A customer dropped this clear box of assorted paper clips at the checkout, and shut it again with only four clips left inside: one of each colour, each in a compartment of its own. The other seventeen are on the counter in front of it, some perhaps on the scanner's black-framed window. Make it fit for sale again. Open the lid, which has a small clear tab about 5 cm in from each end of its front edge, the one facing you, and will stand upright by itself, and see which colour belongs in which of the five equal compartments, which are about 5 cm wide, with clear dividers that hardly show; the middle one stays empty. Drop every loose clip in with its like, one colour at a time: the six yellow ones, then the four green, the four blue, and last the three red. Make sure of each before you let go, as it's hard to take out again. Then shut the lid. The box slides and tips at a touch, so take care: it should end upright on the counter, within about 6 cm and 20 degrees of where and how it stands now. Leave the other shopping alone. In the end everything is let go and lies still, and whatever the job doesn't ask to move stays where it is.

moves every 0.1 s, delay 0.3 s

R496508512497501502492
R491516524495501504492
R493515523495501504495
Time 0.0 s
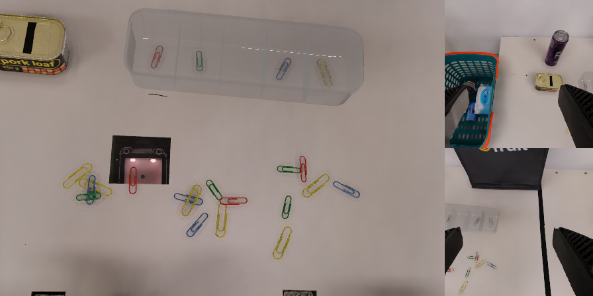C570 R566596305497567574600499505093 L422591304498561579600497504095

R492520526495502503488
R488523528494502503488
R486525529493502504493
R485529528493502503488
R484531526492502503488
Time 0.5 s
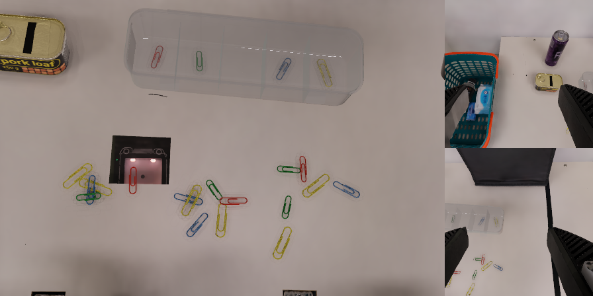C570 R563600311495571571600503504081 L422591304498561579600497504095

R483531523493502502493
R482533520492502502488
R481537517491502501489
R482534514491502500494
R482536511491502499492
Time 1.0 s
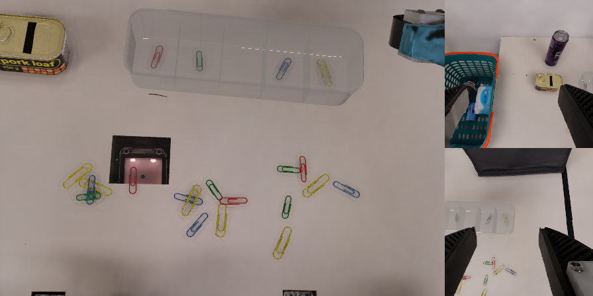C570 R555614322492579560600509502061 L422591304498561579600497504095

R482538508491502499493
R483538506491502498500
R484539502490502497500
R485538499490502497500
R486537498491502496500
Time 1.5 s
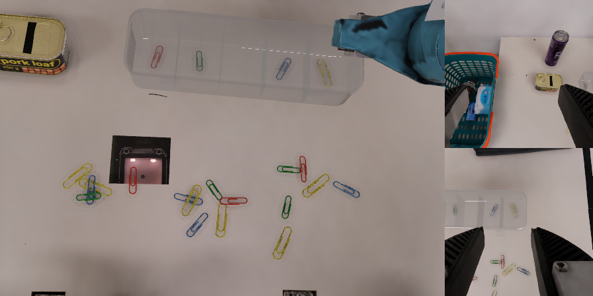C570 R546628326493587548600509498047 L422591304498561579600497504095

R491526498494501497500
R494522498495501497500
R495519497496501497500
R496519497496501497500
R496518497496500497500
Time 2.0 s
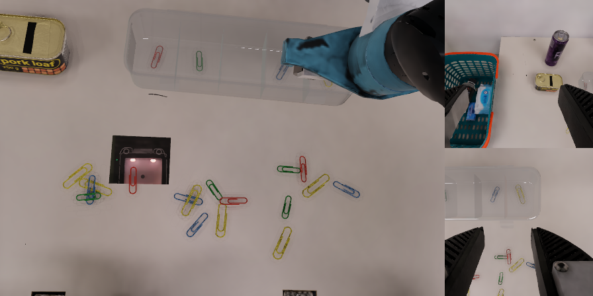C570 R540641325497593537600506495047 L422591304498561579600497504095

R498515498497500497500
R498513498497500497500
R499512498498500497500
R499512498498500498500
R500511498498500498500
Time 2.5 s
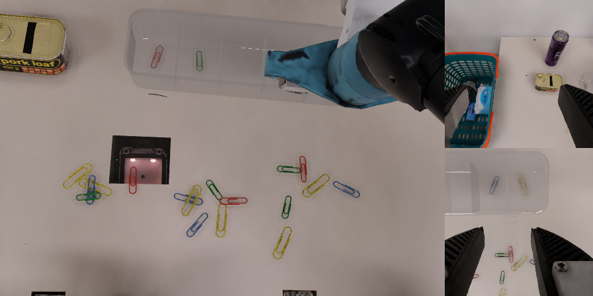C570 R537648323499595532600503494047 L422591304498561579600497504095

R500510499498500498500
R500508499
R501505499
R502504500
R502503500
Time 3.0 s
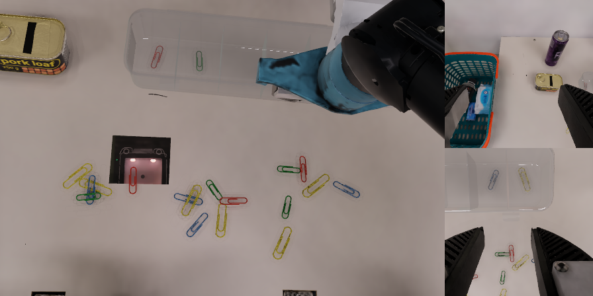C570 R536651322501596529600501494047 L422591304498561579600497504095

R502503500
R502503500
R502503500
R501502500
hold
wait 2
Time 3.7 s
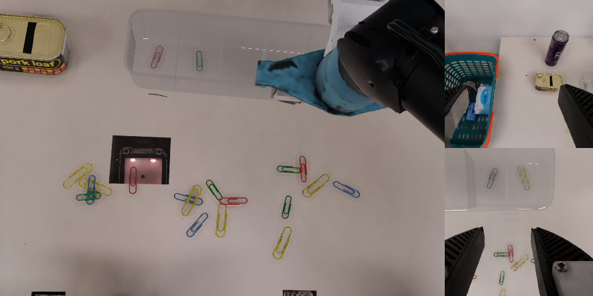C570 R537652322502596529600500494047 L422591304498561579600497504095

R500511501495498500500
R501519501491497500500
R500521501490496500500
R498516503491496501500
R497511505493496502500
R497509505494497502500
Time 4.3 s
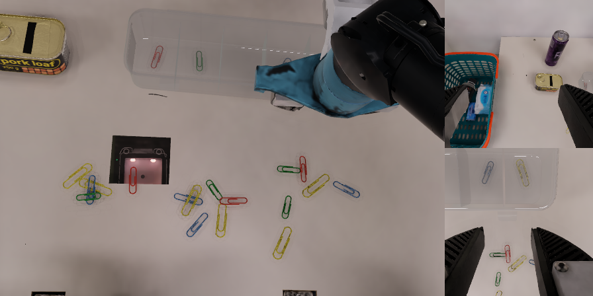C570 R537655322503597525600498495047 L422591304498561579600497504095

R498507503495498502500
R498504503496498501500
R498502504
R498502506
R499503506
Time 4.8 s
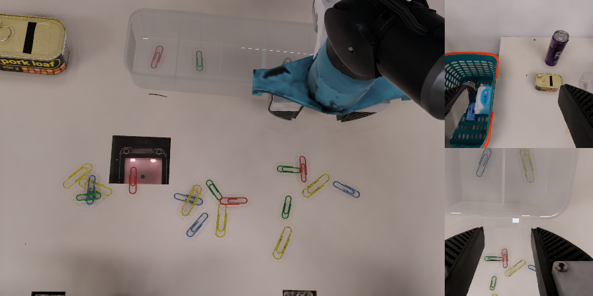C570 R537663322503599513600497501047 L422591304498561579600497504095

R499502507
R498500506
R497498505
R497497504501501502495
R497496504501501502495
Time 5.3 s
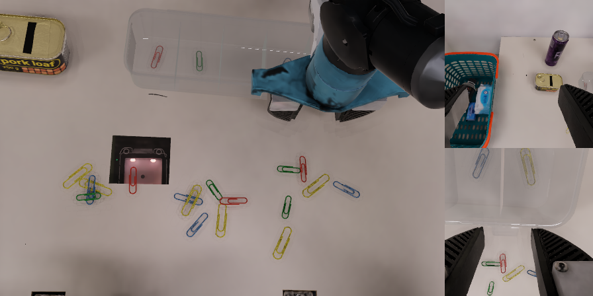C570 R538665323503599511600496502047 L422591304498561579600497504095

R497496504501501502495
R498497503501501502495
R498497503501500502495
R499498502501500501495
R499498502500500501495
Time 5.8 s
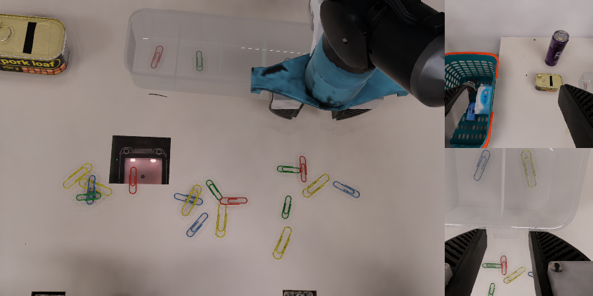C570 R537665324503599511600497502042 L422591304498561579600497504095

R500498501500500500495
R500499500500500500495
R501500498500500500495
R501500498500500500495
R501500498500500500495
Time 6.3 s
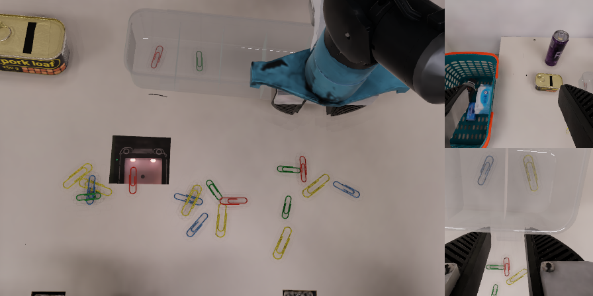C570 R537664325501599512600499501032 L422591304498561579600497504095

R501500498500500500495
R501500498500500500495
R501500499500500500495
R500500499500500500495
R500500499500500500495
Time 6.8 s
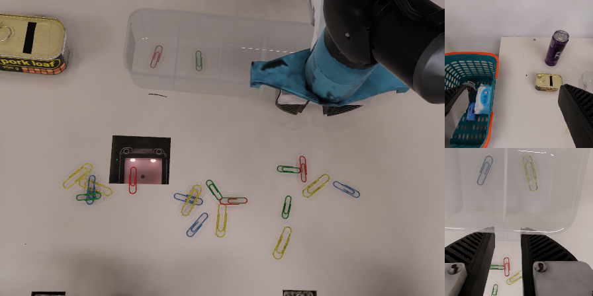C570 R537664325501599512600499501024 L422591304498561579600497504095

R500500500500500500495
R500500500500500500495
R500500500500500500509
hold
hold
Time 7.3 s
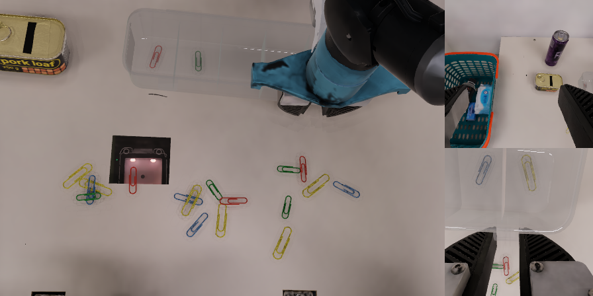C570 R537664325501599512600499501021 L422591304498561579600497504095

hold
R500497500
R500494500
R500487501
R500481501
R500474505
R500470507
R500468511502500500500
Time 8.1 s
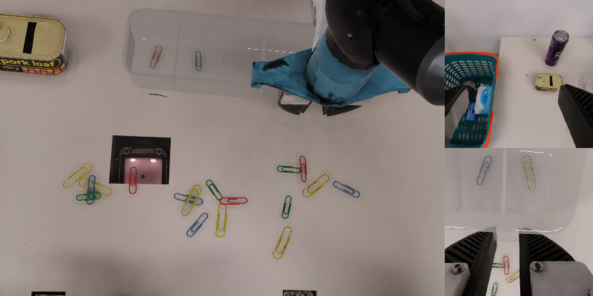C570 R537664325501599512600499501021 L422591304498561579600497504095

R501468513503500499500
R501471515506500499500
R502474516507499499500
R503482512506499499500
R502489507503500499500
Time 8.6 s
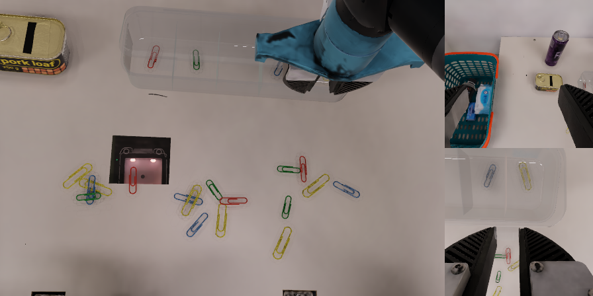C570 R537654327501599513600499501021 L422591304498561579600497504095

R502493504
R502494504
R502495504
R502495504
R502496503
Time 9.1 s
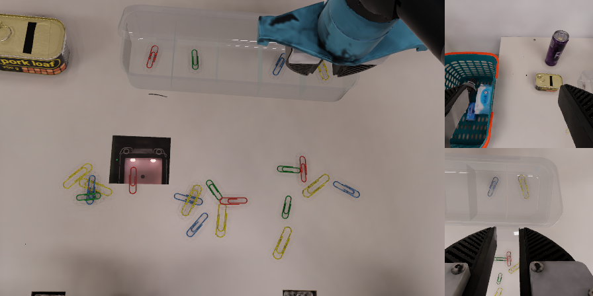C570 R536649330501598518600499501021 L422591304498561579600497504095

R501498502
hold
hold
hold
R500500500500500500515
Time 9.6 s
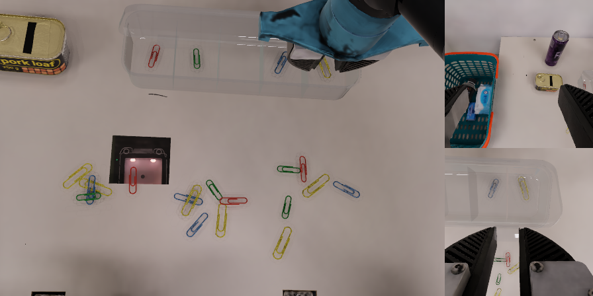C570 R537647331502598519600498501021 L422591304498561579600497504095

R500500500500500500515
R500500500500500500509
hold
hold
hold
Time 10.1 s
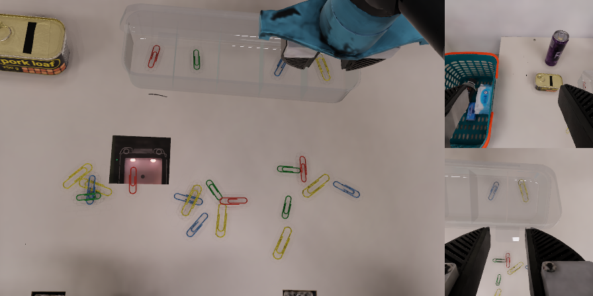C570 R537647331502598519600498501035 L422591304498561579600497504095

R499507494507504501500
R499513489513508501500
R498514497520506501500
R497511508523503500500
R497501516524500500500
R497493518524499500500
R498486519518499500500
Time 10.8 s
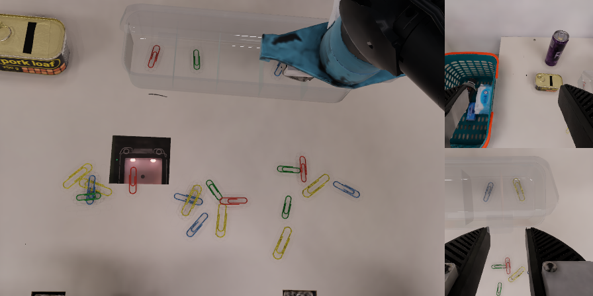C570 R538650329504595532600498494035 L422591304498561579600497504095

R498484519512499500500
R498484521506499500500
R497483523504499501500
R498488522
R498496515
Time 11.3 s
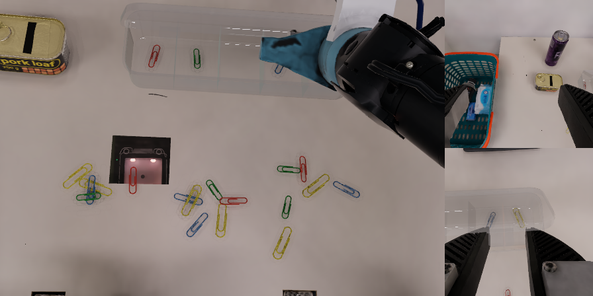C570 R538647336505583555600499493035 L422591304498561579600497504095

R498502510
R498503509
R498502509
R498502509
R497502506
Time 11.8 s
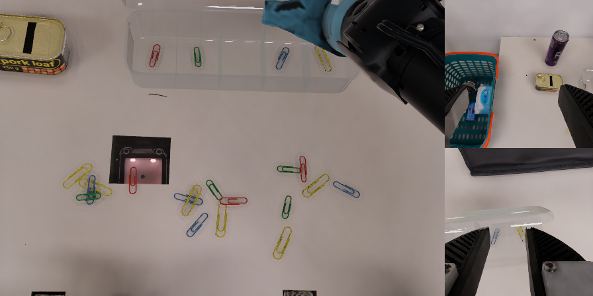C570 R538642343504581558600500493035 L422591304498561579600497504095

R497503503
R497504501
R498504500
R498504500
R498504500
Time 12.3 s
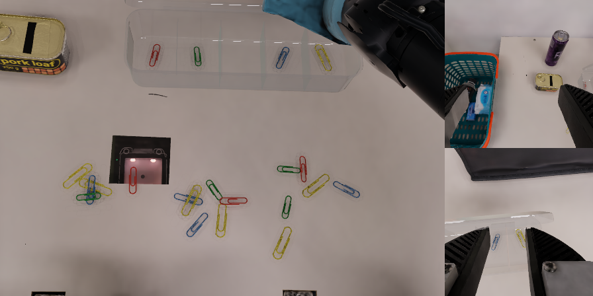C570 R538642346504581558600500493035 L422591304498561579600497504095

R498502500
hold
hold
hold
R498500503
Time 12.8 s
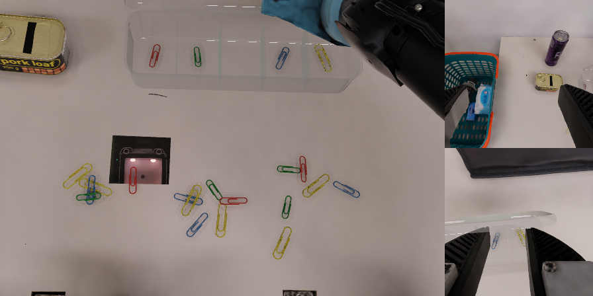C570 R538643346504582557600500494035 L422591304498561579600497504095

R498500506
R498500506
R498500507
R498500508
R498499508
R499499505
R500499502
hold
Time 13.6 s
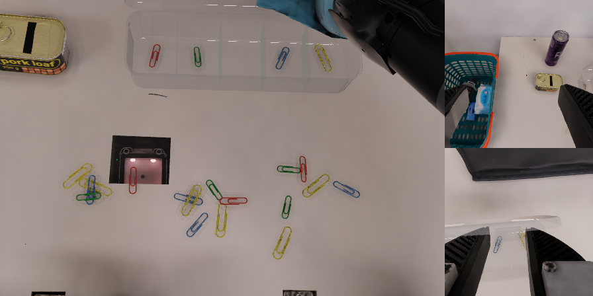C570 R537643348504582557600499494035 L422591304498561579600497504095

hold
R500499486497501501500
R500499471494503502500
R500500469494503502500
R502501461492505502500
R502502456489506503500
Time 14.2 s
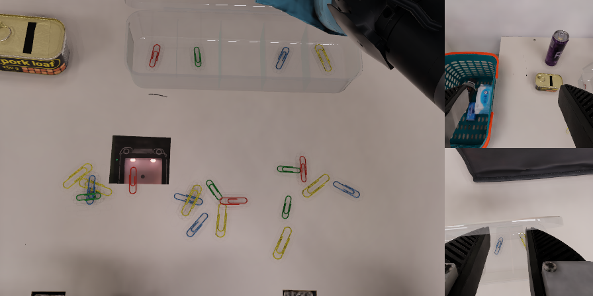C570 R537643348504583556600500493035 L422591304498561579600497504095

R502502451488507504500
R500506449487507505495
R499511449487508504495
R498514451487507504500
R496517452487507504500
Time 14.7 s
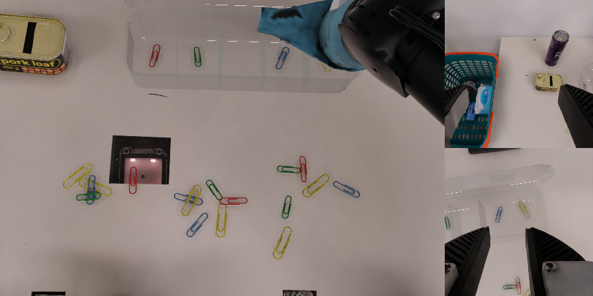C570 R536642333503589546599503488034 L422591304498561579600497504095

R495520453488507504500
R494522455488507503500
R494523455489507503500
R494522455489507503500
R494521456489507503500
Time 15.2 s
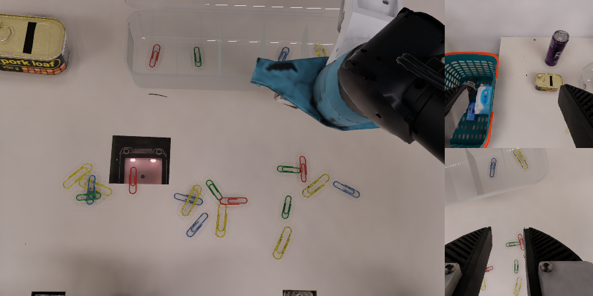C570 R534647316500595532597507479031 L422591304498561579600497504095

R494522456489507503500
R494522456489507503500
R495520458490506503500
R496514470493505502500
R496512476494504502500
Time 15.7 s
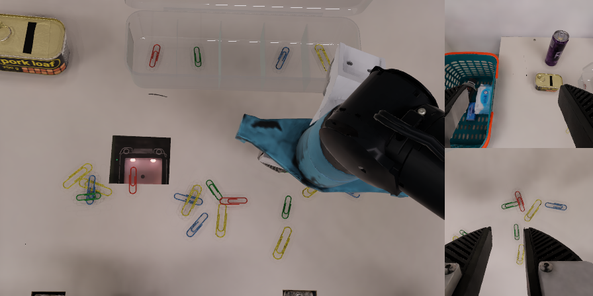C570 R531656300498598518595507470031 L422591304498561579600497504095

R497511478495504502500
R498511478495503502500
R499510480495503501500
R499508483496503501500
R499506485497503501500
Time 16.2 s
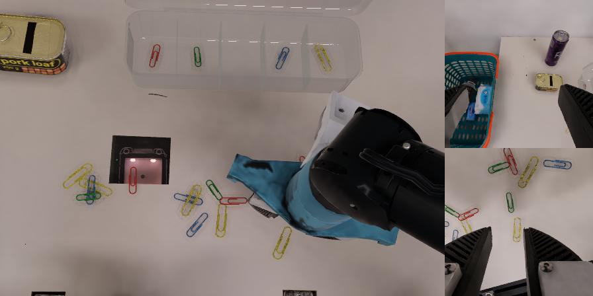C570 R528661290496600509593507465031 L422591304498561579600497504095

R500506487497502501500
R501506487497502501500
R501506487497502500500
R501506488497502500500
R502504490
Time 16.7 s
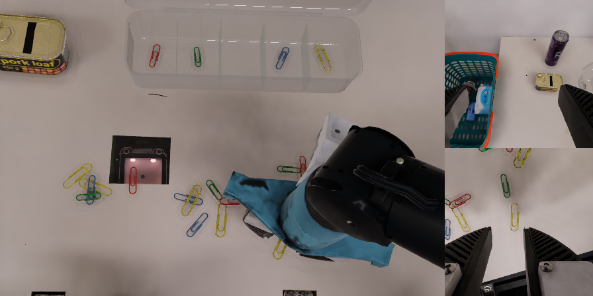C570 R527663285494600505592507462031 L422591304498561579600497504095

R503504493
R504503494
R504503494
R504503494
R504503495
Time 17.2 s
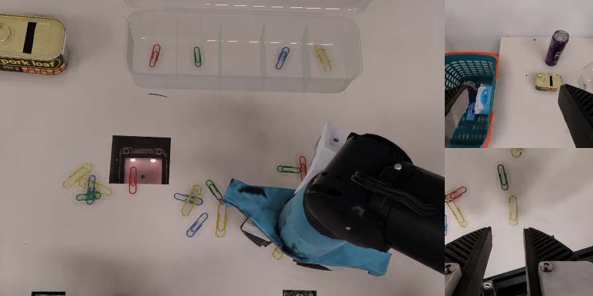C570 R527664283494600503592507461031 L422591304498561579600497504095

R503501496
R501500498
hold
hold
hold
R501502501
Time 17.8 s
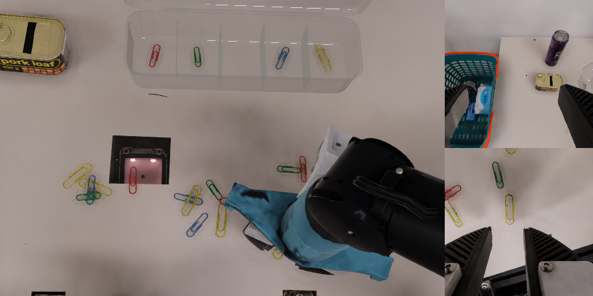C570 R527665282494600502592506460031 L422591304498561579600497504095

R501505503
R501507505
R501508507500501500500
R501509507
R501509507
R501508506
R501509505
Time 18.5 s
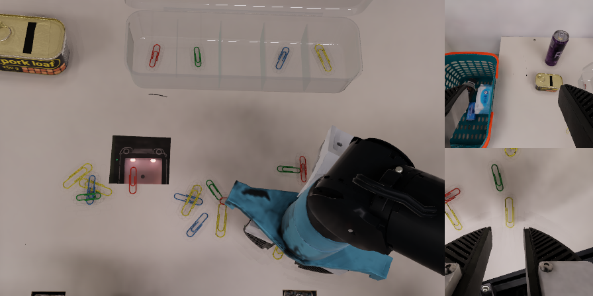C570 R528666283494600502591507459031 L422591304498561579600497504095

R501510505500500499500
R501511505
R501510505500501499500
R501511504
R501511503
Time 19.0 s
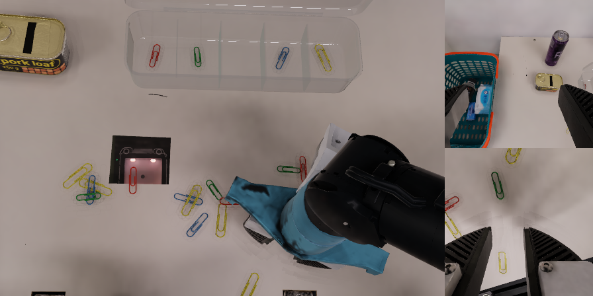C570 R528669284494600503591507458031 L422591304498561579600497504095

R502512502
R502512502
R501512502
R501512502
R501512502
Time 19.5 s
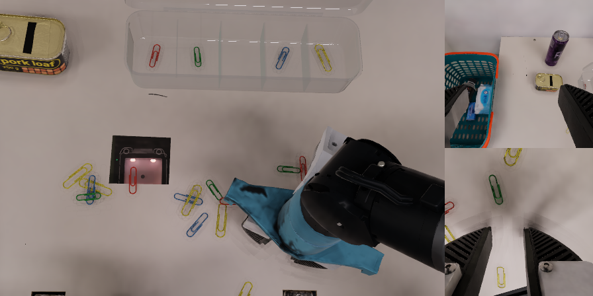C570 R528672285494600503590507458031 L422591304498561579600497504095

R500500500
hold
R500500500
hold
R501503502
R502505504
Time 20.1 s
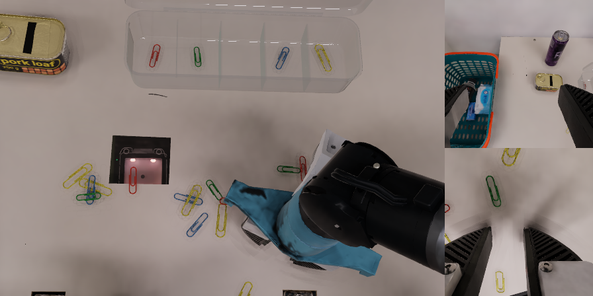C570 R528673285494600503590507457031 L422591304498561579600497504095

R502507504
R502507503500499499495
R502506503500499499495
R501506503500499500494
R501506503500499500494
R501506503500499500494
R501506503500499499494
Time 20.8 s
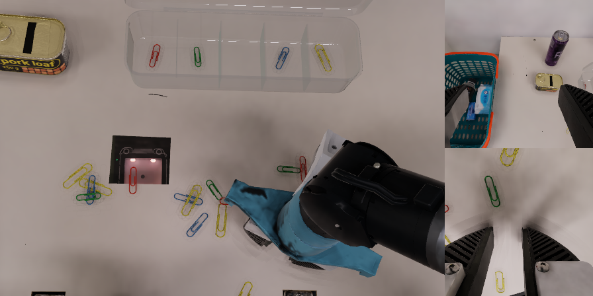C570 R528673285494600503590507457026 L422591304498561579600497504095

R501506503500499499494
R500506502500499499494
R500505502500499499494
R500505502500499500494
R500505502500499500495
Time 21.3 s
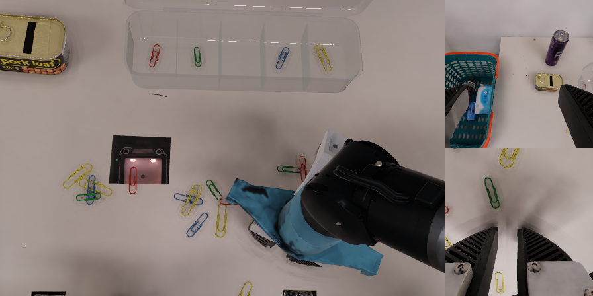C570 R528674285494600502590507457017 L422591304498561579600497504095

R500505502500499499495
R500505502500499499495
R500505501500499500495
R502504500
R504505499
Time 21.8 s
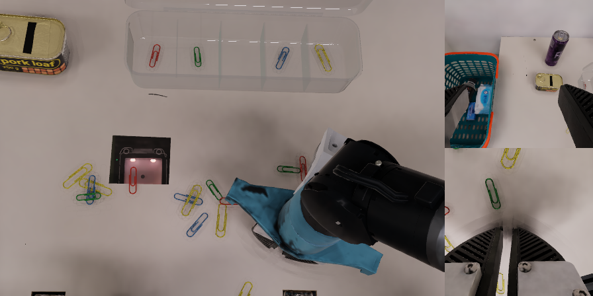C570 R528674285493600503590507457006 L422591304498561579600497504095

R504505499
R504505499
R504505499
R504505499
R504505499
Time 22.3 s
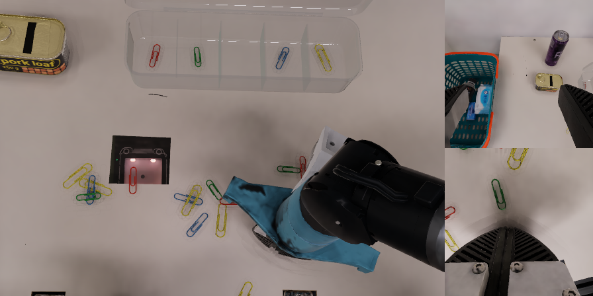C570 R527674286492600504590509458000 L422591304498561579600497504095

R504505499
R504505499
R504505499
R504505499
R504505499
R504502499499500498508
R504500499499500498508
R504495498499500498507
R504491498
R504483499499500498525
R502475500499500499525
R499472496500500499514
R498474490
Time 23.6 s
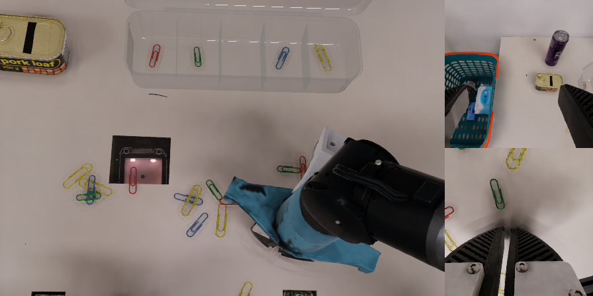C570 R527673285493600503590508458010 L422591304498561579600497504095

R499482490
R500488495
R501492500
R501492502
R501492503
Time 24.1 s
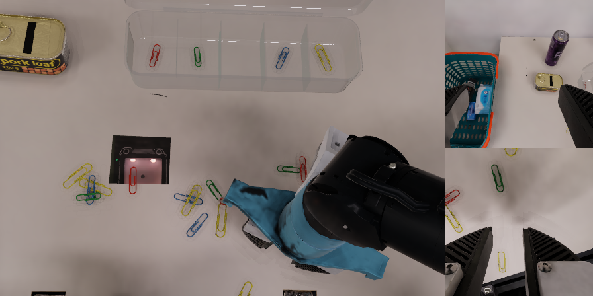C570 R527667282494600501590506458029 L422591304498561579600497504095

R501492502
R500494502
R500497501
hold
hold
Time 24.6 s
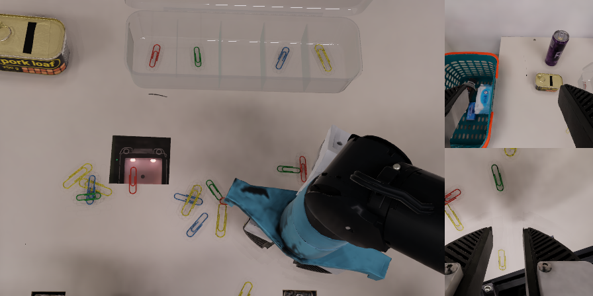C570 R527665283494600502590506457029 L422591304498561579600497504095

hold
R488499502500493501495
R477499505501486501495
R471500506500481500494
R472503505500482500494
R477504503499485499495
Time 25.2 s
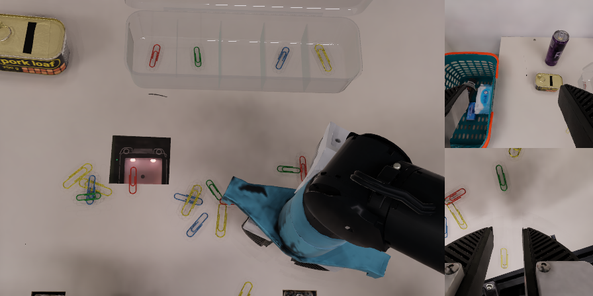C570 R526664283493600503591507460027 L422591304498561579600497504095

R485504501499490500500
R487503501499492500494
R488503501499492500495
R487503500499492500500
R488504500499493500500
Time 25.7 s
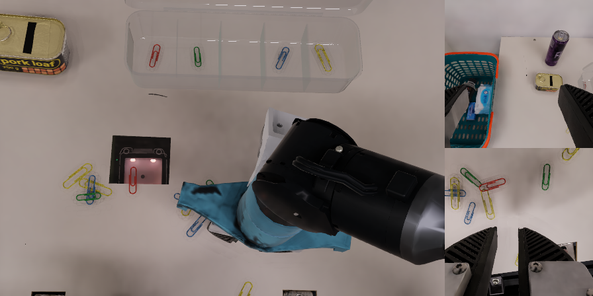C570 R517664285493600502598507479019 L422591304498561579600497504095

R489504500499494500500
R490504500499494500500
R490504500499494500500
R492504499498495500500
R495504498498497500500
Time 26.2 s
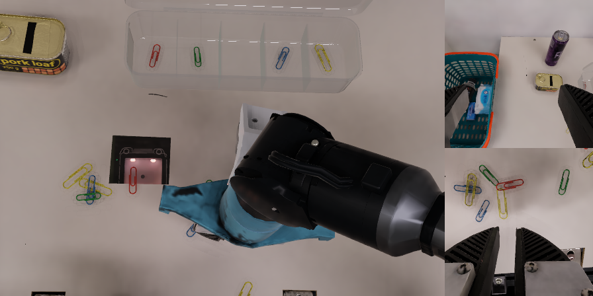C570 R513664286493600502599507488015 L422591304498561579600497504095

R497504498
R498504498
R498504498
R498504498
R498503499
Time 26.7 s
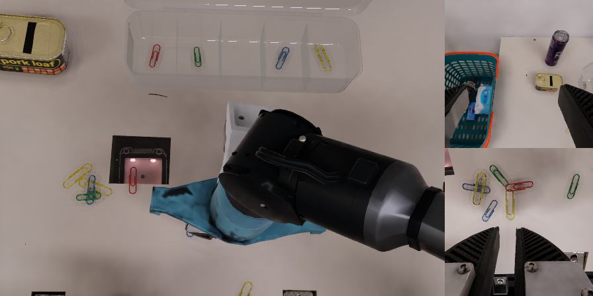C570 R511664286493600502599507493015 L422591304498561579600497504095

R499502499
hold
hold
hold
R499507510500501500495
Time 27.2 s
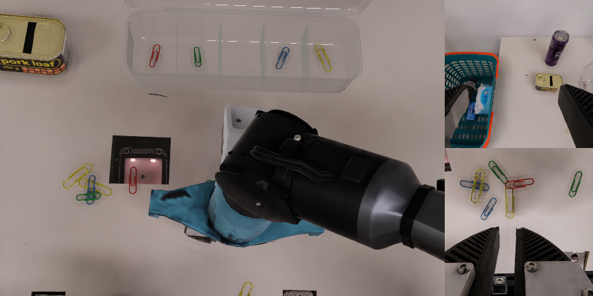C570 R511665286493600501600507493015 L422591304498561579600497504095

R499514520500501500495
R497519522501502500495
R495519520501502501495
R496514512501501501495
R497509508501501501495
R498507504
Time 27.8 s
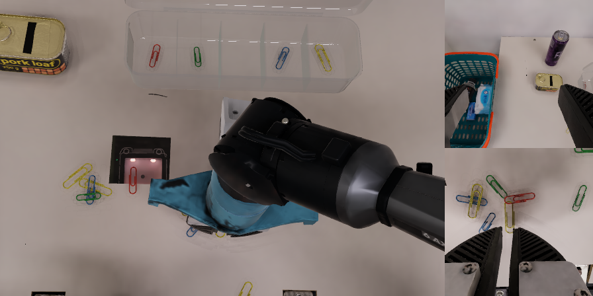C570 R510669289495600499600505492007 L422591304498561579600497504095

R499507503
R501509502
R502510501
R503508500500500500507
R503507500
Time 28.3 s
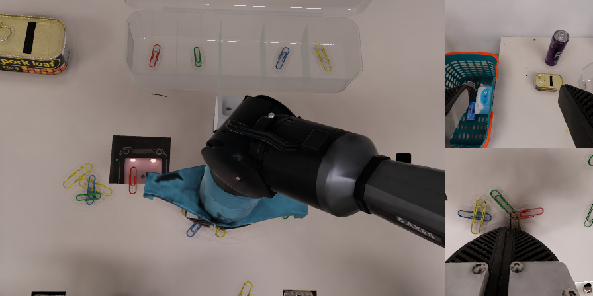C570 R509673292494600500599506492000 L422591304498561579600497504095

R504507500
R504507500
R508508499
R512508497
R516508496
